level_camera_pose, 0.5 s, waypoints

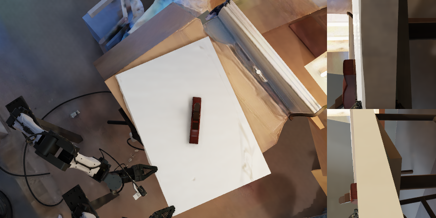R 31 1395 -161, 75 17 64, -15 98 -9, 21. L -40 1395 -4, 96 18 21, -17 98 -6, 21. Camera 1406, 0 98 18, 100 0 0
R508849210575517564485598491021 L490849249596518521483598494021

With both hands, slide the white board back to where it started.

R502848194581519555486598487011 L476854236596523519477597502012
